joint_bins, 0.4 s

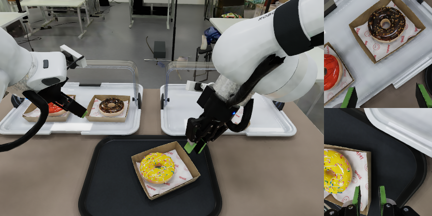R joints 37 -6 -9 -141 35 133 -21, 382 -116 63, -18 41 -90, 36 -82 -44, 30. L joints -21 -18 0 -155 0 170 15, 486 229 114, 49 -19 -85, -53 -84 -12, 83. Camera 26 -10 482, 78 -3 -62, -2 -100 3

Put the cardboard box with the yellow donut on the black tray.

121 115 124 136 113 107 136 254 128 128 128 128 128 128 128 255
